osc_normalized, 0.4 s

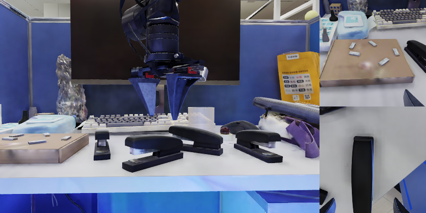R 348 -7 93, 4 -1 -100, -72 -69 -2, 60. L 240 290 117, 97 -5 -23, -5 -100 2, 88. Camera -32 -5 117, 100 1 -4, 1 -100 0

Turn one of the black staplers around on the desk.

[0.028, 0.062, -0.013, 0.000, 0.007, -0.017, -0.32, 0.000, 0.000, 0.000, 0.000, 0.000, 0.000, -1.00]
